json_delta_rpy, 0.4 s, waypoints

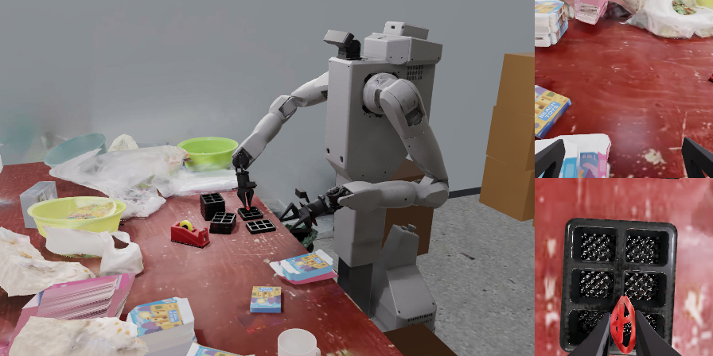R 436 -259 36, -2 41 -91, 100 4 0, 18. L 444 243 168, 93 0 -36, 1 -100 1, 89. Camera 1049 1700 920, -32 -88 -34, -94 34 0

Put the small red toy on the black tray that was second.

{"right": {"position": {"x": -1.3, "y": 3.1, "z": -2.2}, "rotation": {"roll": 0.1, "pitch": 0.1, "yaw": 0.4}, "grip": 0.15}, "left": {"position": {"x": 0.0, "y": 0.1, "z": 0.0}}}
